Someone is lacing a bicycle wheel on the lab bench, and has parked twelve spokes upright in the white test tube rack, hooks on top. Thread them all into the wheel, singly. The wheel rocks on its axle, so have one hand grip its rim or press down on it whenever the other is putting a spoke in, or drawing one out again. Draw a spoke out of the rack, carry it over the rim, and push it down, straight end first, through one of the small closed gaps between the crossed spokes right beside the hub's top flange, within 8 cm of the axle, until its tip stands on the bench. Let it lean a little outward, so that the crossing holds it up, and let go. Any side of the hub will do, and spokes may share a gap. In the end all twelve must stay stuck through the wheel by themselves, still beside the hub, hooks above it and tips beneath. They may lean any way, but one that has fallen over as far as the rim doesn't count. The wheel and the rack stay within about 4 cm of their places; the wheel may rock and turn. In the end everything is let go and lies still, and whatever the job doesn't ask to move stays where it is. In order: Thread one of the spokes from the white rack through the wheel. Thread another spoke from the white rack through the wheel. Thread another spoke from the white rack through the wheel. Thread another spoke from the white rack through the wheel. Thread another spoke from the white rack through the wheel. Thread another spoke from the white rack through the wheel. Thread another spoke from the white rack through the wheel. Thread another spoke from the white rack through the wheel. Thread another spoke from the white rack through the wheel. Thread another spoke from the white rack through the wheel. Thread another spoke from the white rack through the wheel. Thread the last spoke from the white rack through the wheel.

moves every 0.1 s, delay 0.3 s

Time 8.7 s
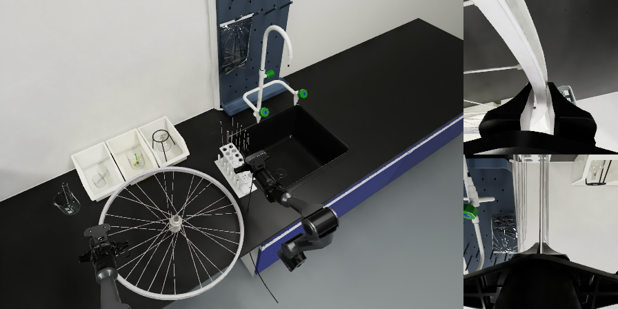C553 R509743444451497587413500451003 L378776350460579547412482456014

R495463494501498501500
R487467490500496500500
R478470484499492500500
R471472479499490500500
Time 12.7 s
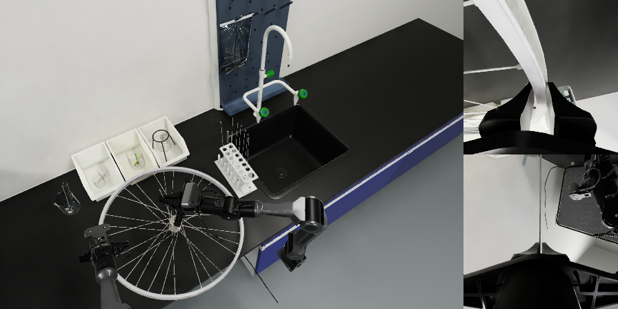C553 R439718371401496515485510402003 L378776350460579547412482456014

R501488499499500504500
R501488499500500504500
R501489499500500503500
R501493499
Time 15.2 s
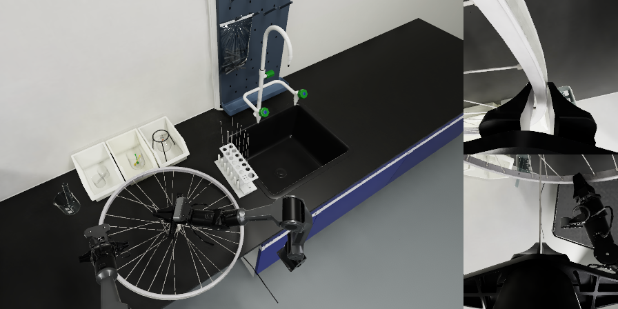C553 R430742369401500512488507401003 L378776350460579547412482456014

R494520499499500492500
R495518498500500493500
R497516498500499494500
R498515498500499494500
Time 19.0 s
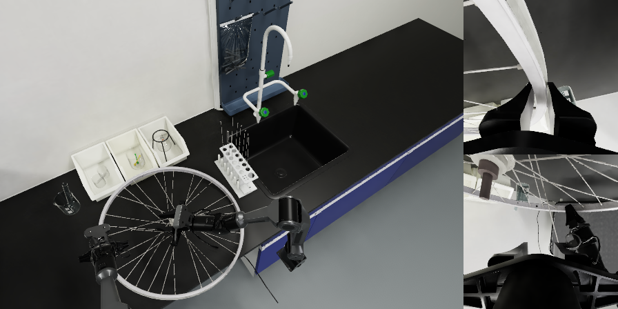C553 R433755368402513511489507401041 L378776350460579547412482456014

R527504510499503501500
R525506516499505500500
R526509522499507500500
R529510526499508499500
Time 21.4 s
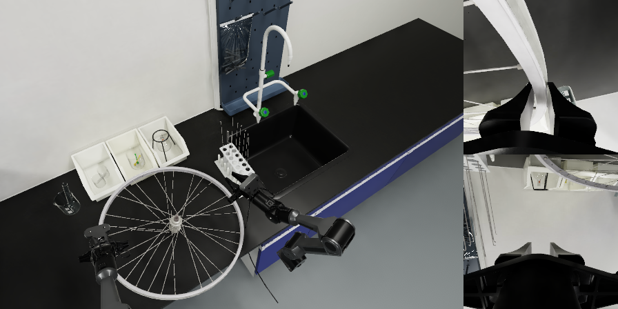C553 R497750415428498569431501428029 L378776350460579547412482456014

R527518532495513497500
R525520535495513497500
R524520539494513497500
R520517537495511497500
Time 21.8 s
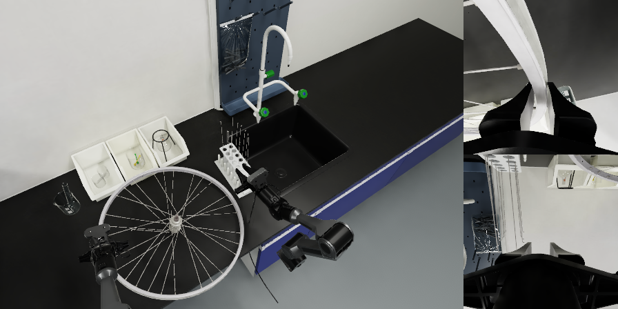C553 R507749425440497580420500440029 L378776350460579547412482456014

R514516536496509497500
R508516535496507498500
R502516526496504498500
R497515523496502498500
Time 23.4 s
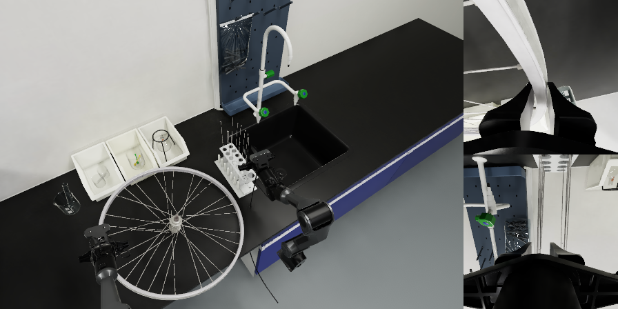C553 R515751451458499591409499458029 L378776350460579547412482456014

R496514504497499498500
R497514504497499498500
R496513504496499498500
R497511502497499498500
R498507501
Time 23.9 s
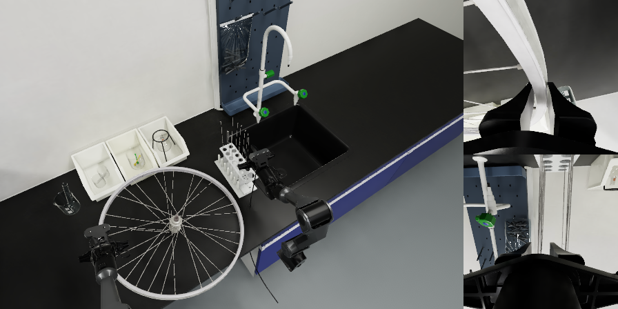C553 R515751452459499591409499459029 L378776350460579547412482456014

R498505500
R499503500
R500502500
hold
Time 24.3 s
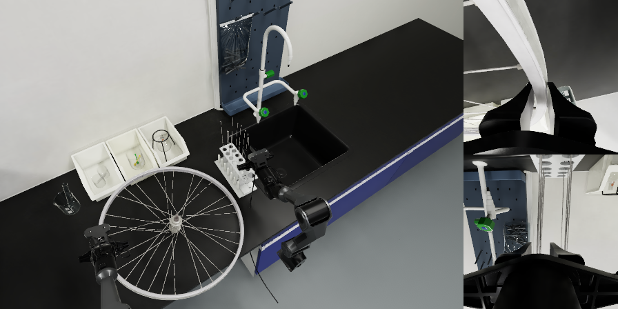C553 R514753452458501591409500458029 L378776350460579547412482456014

hold
hold
hold
R501499500500501500495
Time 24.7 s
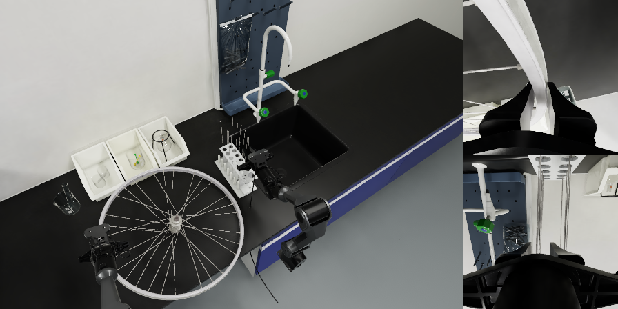C553 R514754452458503591409500458029 L378776350460579547412482456014

R501500500500501500495
R500499500500501500490
R500499500501500501490
R500499500501500500490
R500499500501500500492
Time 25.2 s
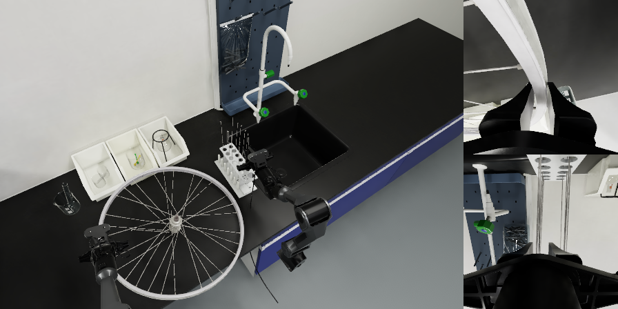C553 R514754452458503591409499458021 L378776350460579547412482456014

R499499499501500500493
R499499500501500500495
R500500500500500500495
hold
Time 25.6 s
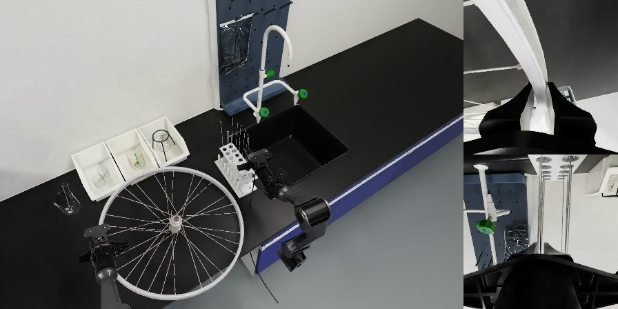C553 R515754453458503591409499458005 L378776350460579547412482456014

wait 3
R503489496501500501505
R504477491503500502500
R504459491503500501500
R503446492
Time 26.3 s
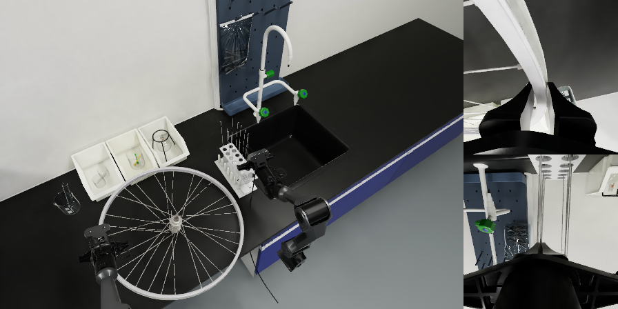C553 R515754452459502591409499459001 L378776350460579547412482456014

R503439495
R502439496
R497452493499498500500
R492464490499496500500
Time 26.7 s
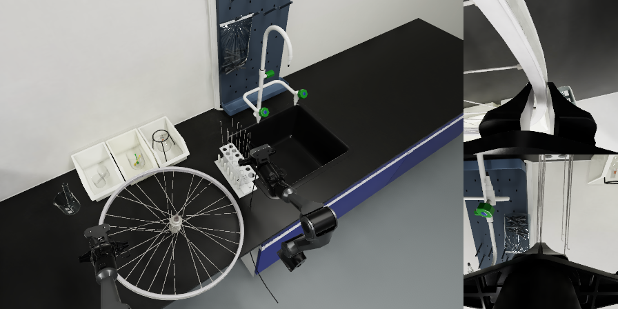C553 R516738451459498591409500459001 L378776350460579547412482456014

R479471479499492500500
R468471469499488499500
R465476465500487500500
R468483466500487500500
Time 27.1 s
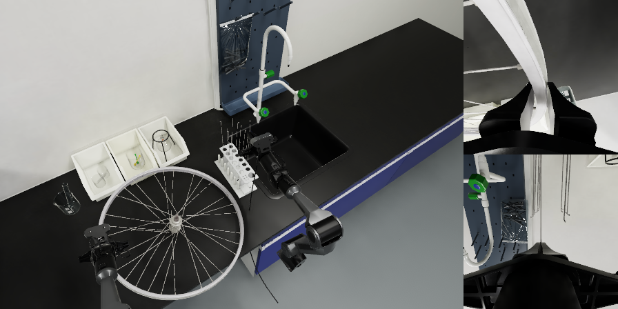C553 R514724449456498590410499456001 L378776350460579547412482456014

R471490468500488500500
R471494468500488500500
R470495467501488500500
R471496468501488500500
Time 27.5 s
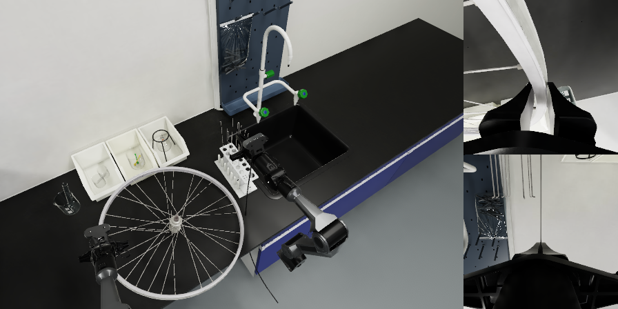C553 R502717438443498582418500443001 L378776350460579547412482456014

R472498468501488500500
R471499468501488500500
R472500468501488500500
R471501468501488500500
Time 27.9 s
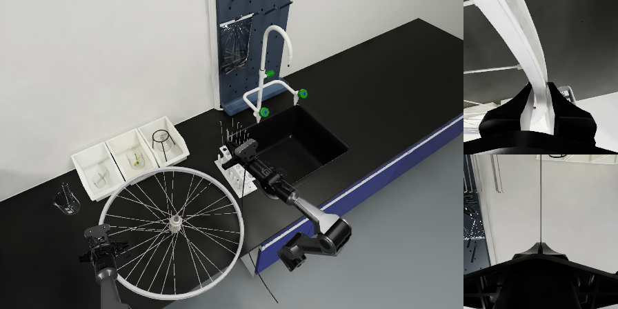C553 R492715427432496573427500432001 L378776350460579547412482456014

R471501468501487501500
R471502469501488500500
R470503469501488500500
R468505469502488499500
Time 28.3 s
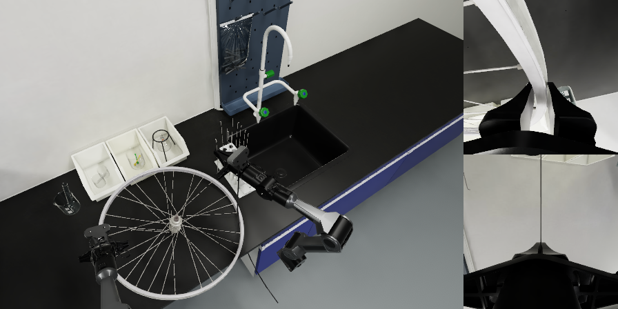C553 R482714416422495562437501422001 L378776350460579547412482456014

R469503470501488500500
R469501470501489500500
R468499469502489500500
R469499469502489500500
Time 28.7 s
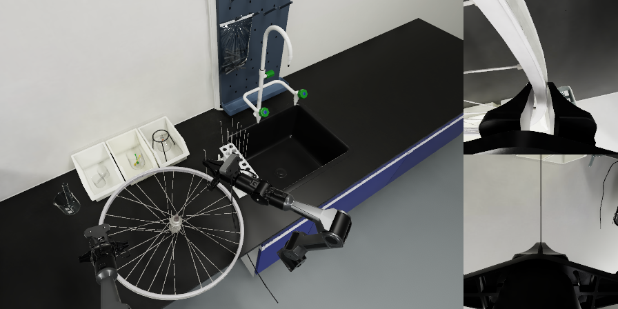C553 R472715405414494550449503414001 L378776350460579547412482456014

R469499469502489500500
R469499468502489501500
R470498469502490501500
R471497468502490501500
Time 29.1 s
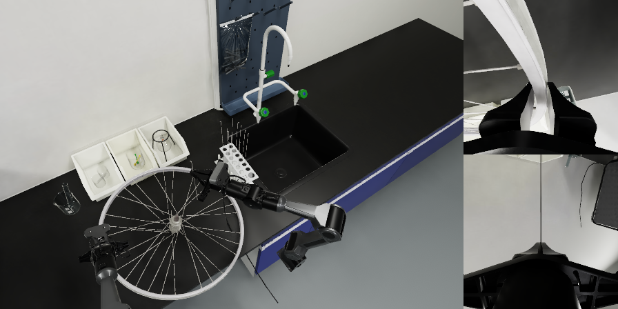C553 R462715394408494538462505408001 L378776350460579547412482456014

R472496470502491501500
R476496473502492501500
R481496479502494501500
R486495483502495501500
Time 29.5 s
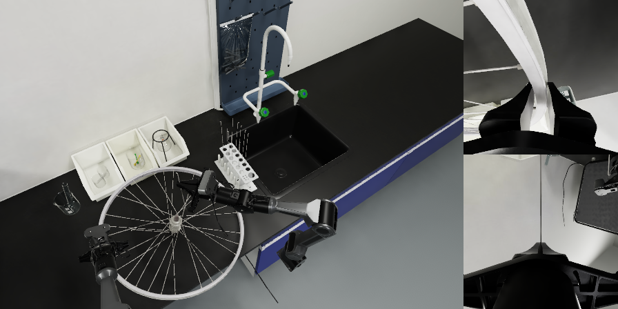C553 R452716383404493526473506404001 L378776350460579547412482456014

R488494485502496501500
R490494487501497501500
R492494489501497501500
R494495492
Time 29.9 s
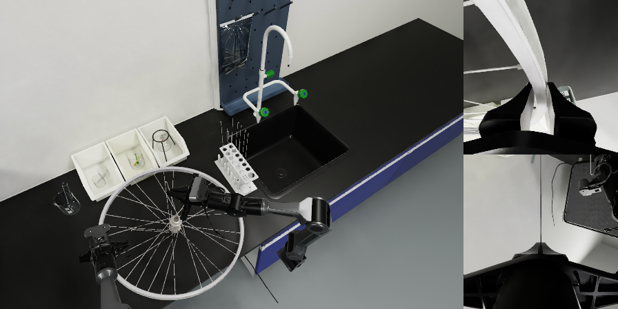C553 R445716376402493519481507402001 L378776350460579547412482456014

R495495493500498502500
R496494493
R496494493500498502500
R497493493
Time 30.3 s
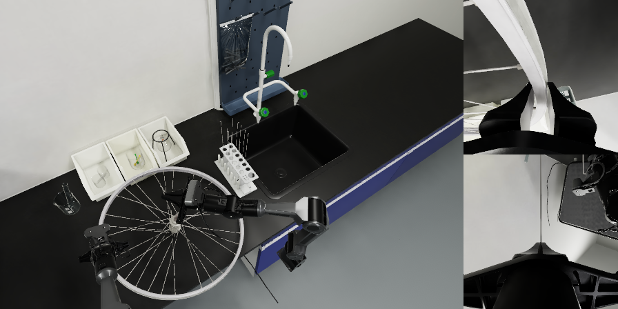C553 R441717372401493516484509402001 L378776350460579547412482456014

R499492496
R500492498
R502492500
R502493500
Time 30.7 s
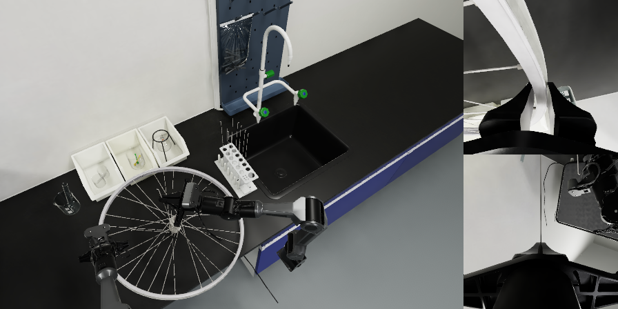C553 R439717370401493514486509401001 L378776350460579547412482456014

R502493500
R502493500
R502494500
R502495500
R502496500
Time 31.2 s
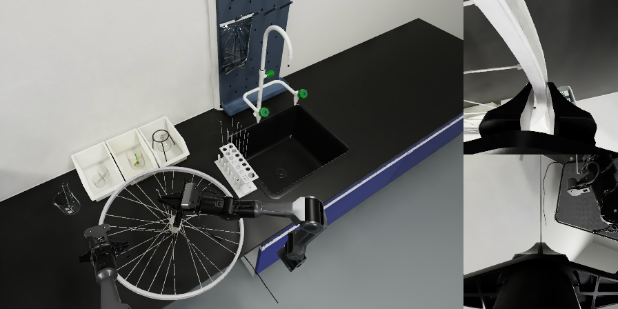C553 R439717370401493514486509401001 L378776350460579547412482456014

R502497500
R502497500
R502497500
R501497500
R501498500
hold
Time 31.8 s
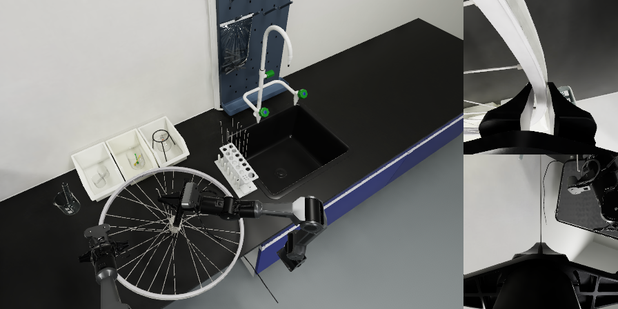C553 R439716370401492514486509401001 L378776350460579547412482456014

hold
hold
hold
R498510499
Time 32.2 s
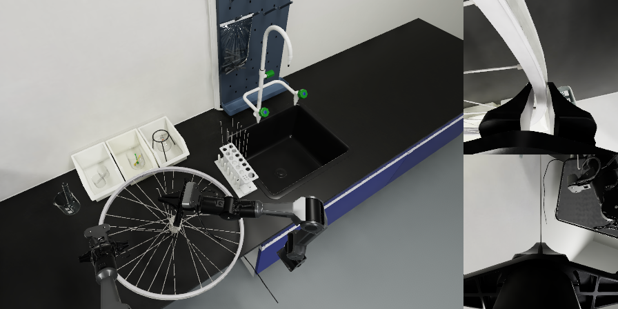C553 R439715370401492514486509401001 L378776350460579547412482456014

R496519499
R493533498501499499500
R489545497
R490538498
R489539498500498497500
R487541499498498497500
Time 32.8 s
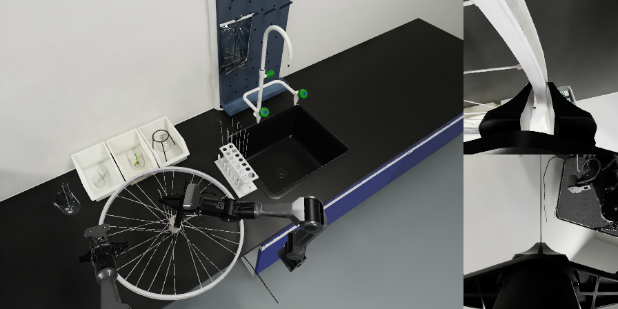C553 R439719370401489514485508401001 L378776350460579547412482456014

R484547500497499495500
R482551501496499493500
R488537500497499495500
R489534500497499494500
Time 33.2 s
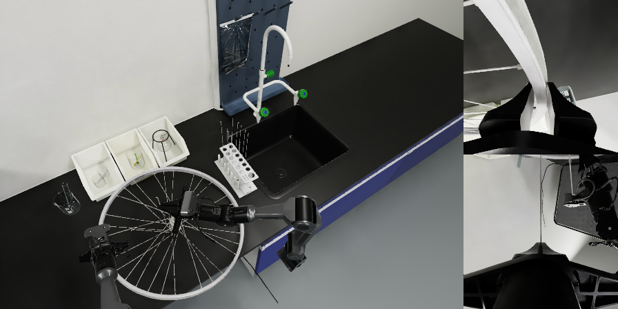C553 R436730369401491513487508401001 L378776350460579547412482456014

R490533499498500494500
R491530499499500494500
R492528498500499493500
R494525498500499493500
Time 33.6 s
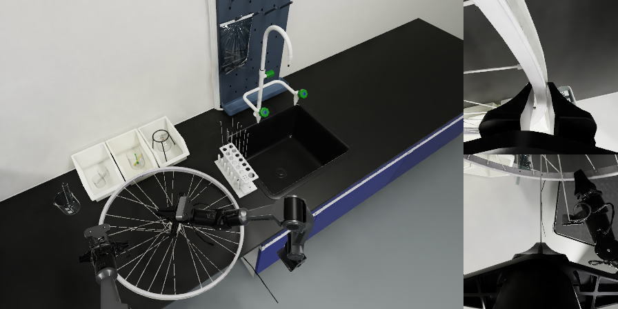C553 R431742370401498513487506401001 L378776350460579547412482456014

R494523498500499493500
R495520498501499493500
R496517497501499493500
R497515497501499494500
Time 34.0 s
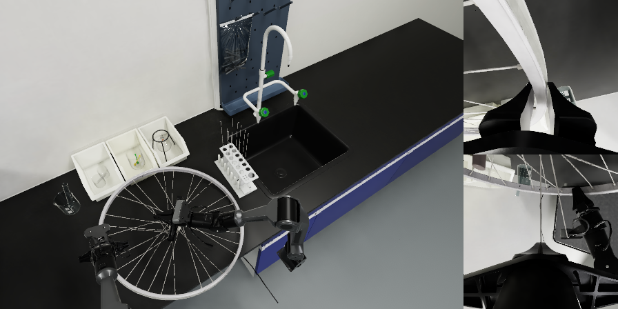C553 R429749370401503513487506401001 L378776350460579547412482456014

R497515497501499495500
R497515497501499495500
R497515497501499495500
R497513496501499495500
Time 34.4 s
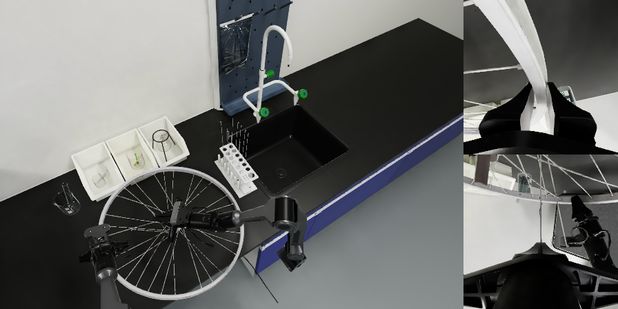C553 R428753370401508513488507401001 L378776350460579547412482456014

R498509496501499496500
R499507497
R500506497
R500505498
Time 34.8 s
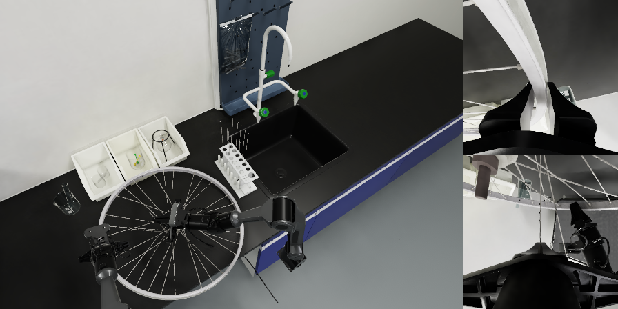C553 R427756370401511513488508401001 L378776350460579547412482456014

R500505498
R500505498
R500505498
R500504498
R500504498
R500503498
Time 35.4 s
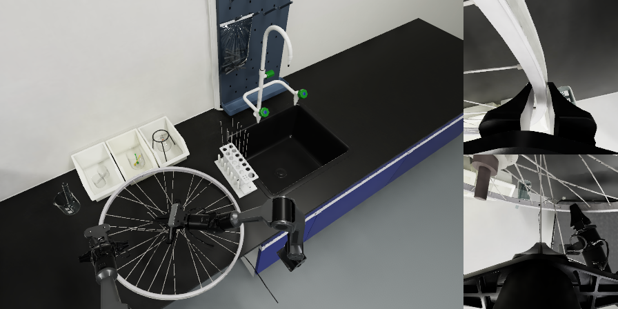C553 R427756370401512512489509401001 L378776350460579547412482456014

R501502499
R501502500
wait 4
R500501500499500500540
R500501500499500500540
R500499500500500501527
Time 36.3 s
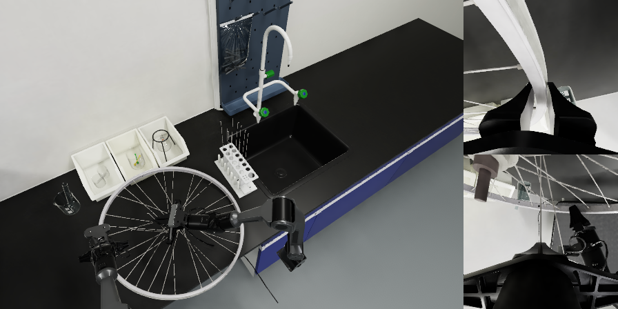C553 R427757370402512512489510401001 L378776350460579547412482456014

R500497502501500501508
R500497502
R500497502
R500497502
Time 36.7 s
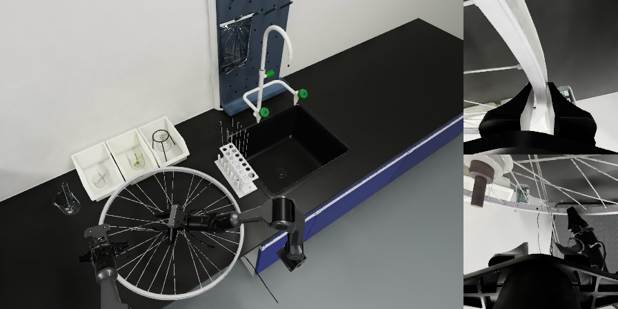C553 R427758369402514512489508401041 L378776350460579547412482456014

R512494501500501503500
R525492499499501504500
R536488498499501505500
R541483497498501506500
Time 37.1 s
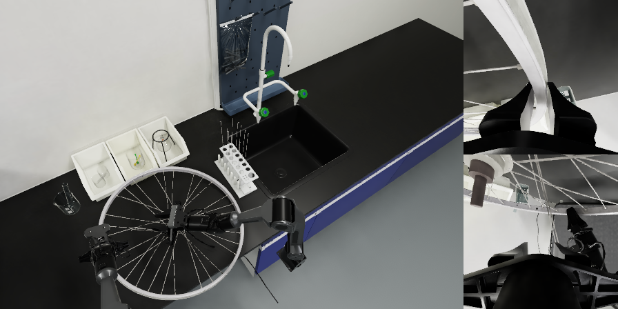C553 R427758369402514511490508401041 L378776350460579547412482456014

R537484498498501506500
R537488505498502505500
R538491512498504504500
R526495512498504503500
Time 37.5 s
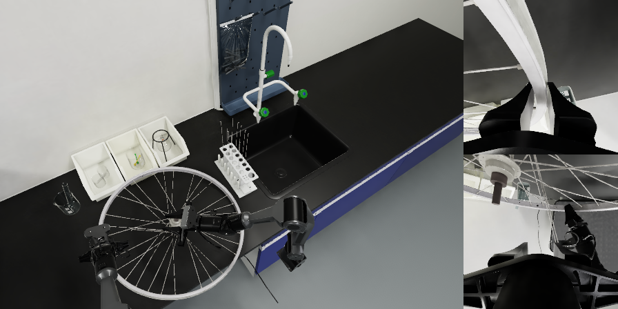C553 R439756368401511511489508401041 L378776350460579547412482456014

R524498517499505502500
R525500523499507502500
R529502527499509502500
R529503529500510502495
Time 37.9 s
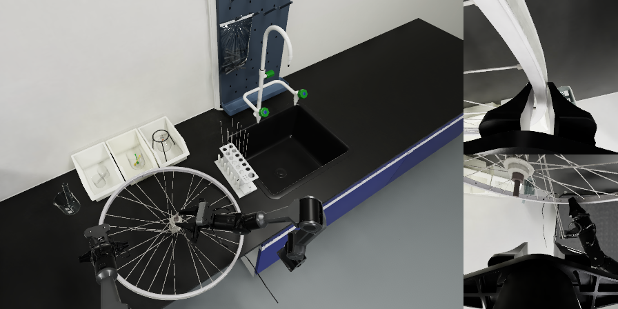C553 R451752371401506516485505401041 L378776350460579547412482456014

R529503532500511502495
R527503533500511501490
R527504534500511501490
R528505534500512501494
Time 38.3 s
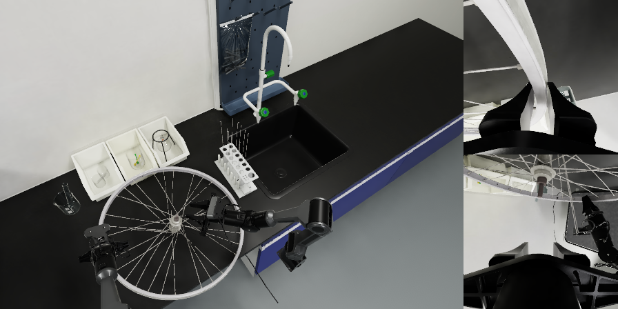C553 R460752379403504524476505403038 L378776350460579547412482456014

R527506532500512500500
R527506531500512500500
R528507533499513500500
R527507533499513500500
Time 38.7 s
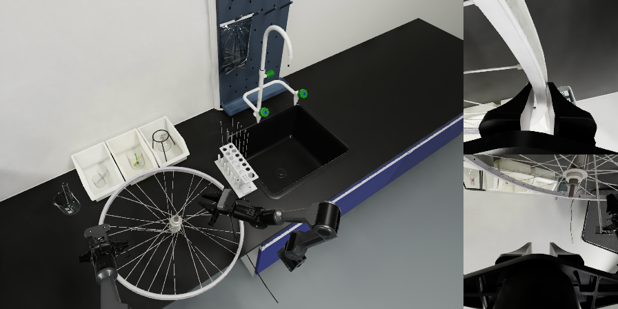C553 R470752391407501537463504407028 L378776350460579547412482456014

R527507534499513500500
R528508534499514500500
R527508533499513500500
R527508533499513500500
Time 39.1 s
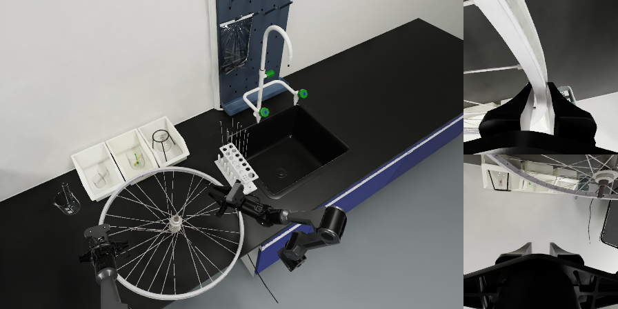C553 R480752401413499550450504413028 L378776350460579547412482456014

R528507534499514500500
R527507532499513500500
R527508532499513500500
R528508533498514500500
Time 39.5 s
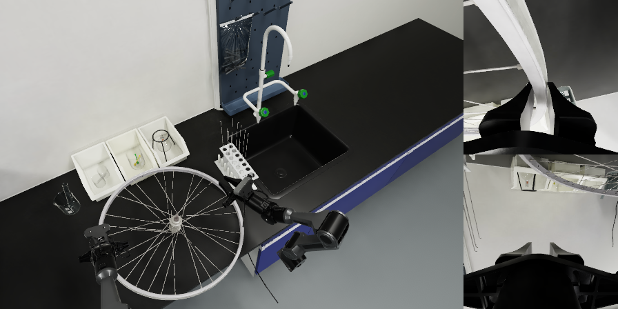C553 R491752413424497565435503424028 L378776350460579547412482456014

R526509533498513500500
R525511535498513500500
R524512538497513500500
R520511537497512500500
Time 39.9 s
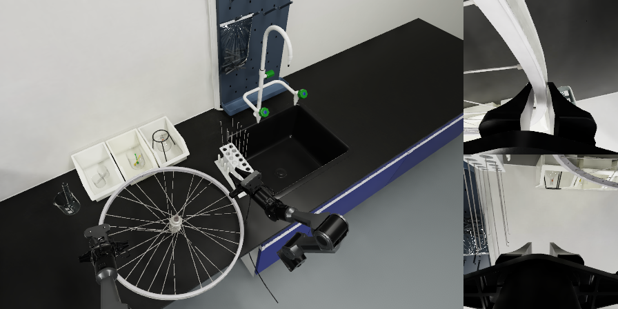C553 R500751422434495575425502434028 L378776350460579547412482456014

R514508537497510500500
R508506536498508500500
R504506528498505500500
R497506524498503500500
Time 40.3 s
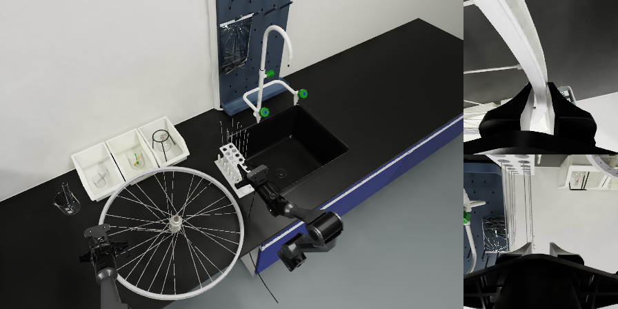C553 R509752433445495584416501445028 L378776350460579547412482456014

R493506522
R490506521
R492506516
R493506514
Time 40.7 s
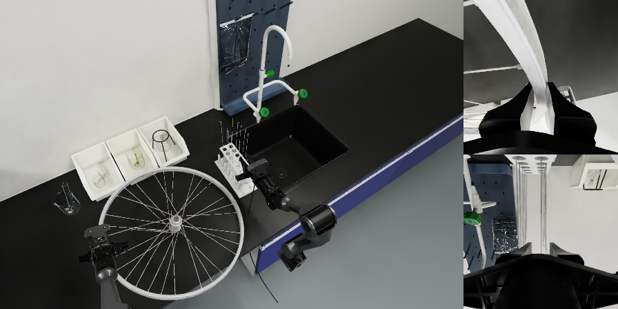C553 R510752441451495587413500451028 L378776350460579547412482456014

R493505512
R493504512
R493504511
R493505511
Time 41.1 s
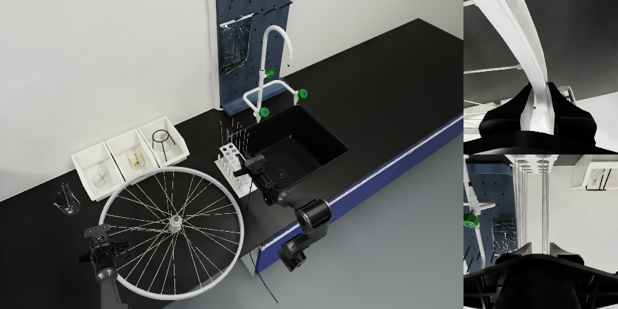C553 R508753446451496587413500451028 L378776350460579547412482456014

R493505511
R494505509
R495505506
R496506505
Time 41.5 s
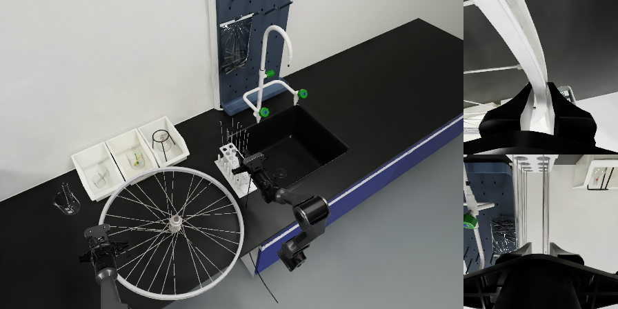C553 R507753448451496587413500451028 L378776350460579547412482456014

R497506504
R497505504
R497504503
R498503502
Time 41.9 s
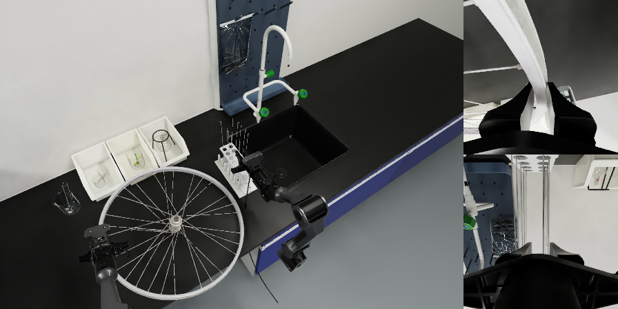C553 R506753449451496587413500451028 L378776350460579547412482456014

R498502501
R499502501
hold
hold
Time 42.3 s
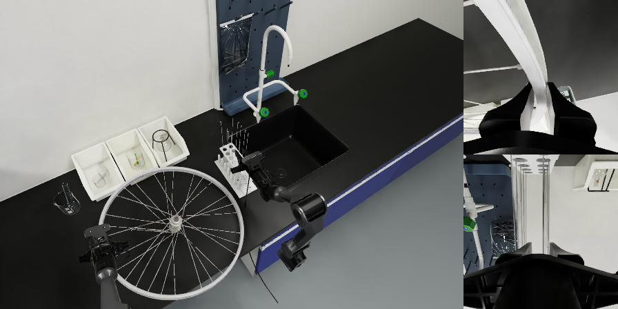C553 R506754450451496587413500451028 L378776350460579547412482456014

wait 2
R500499500501500501495
R500499500501500501495
R500499500500500500490
R500500499500500500490
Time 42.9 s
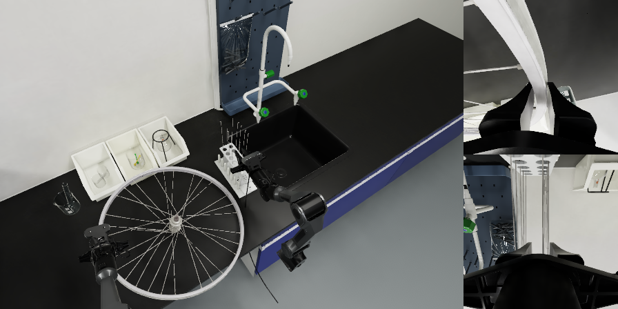C553 R506754450451497587413500451027 L378776350460579547412482456014

R500500499500500500490
R500500500500500500492
R500501500500500500494
R500500499500500500495
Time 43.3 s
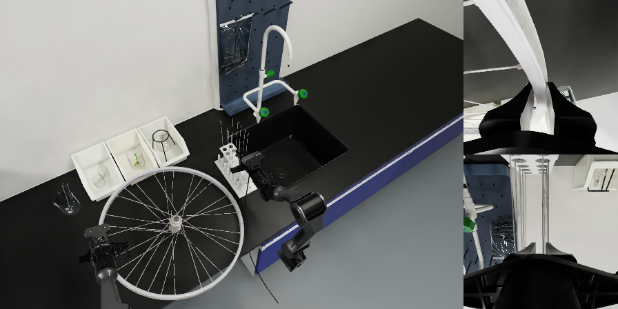C553 R506754450451496587413500451014 L378776350460579547412482456014

hold
hold
hold
hold
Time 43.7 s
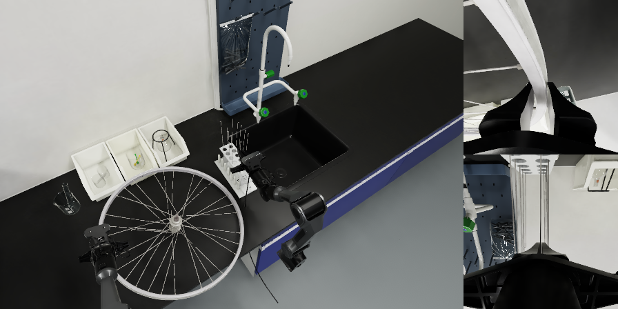C553 R506754450451496587413500451002 L378776350460579547412482456014

R499488503499500499500
R497477506497500498500
R497459506
R498447504
R499441500
R500439498
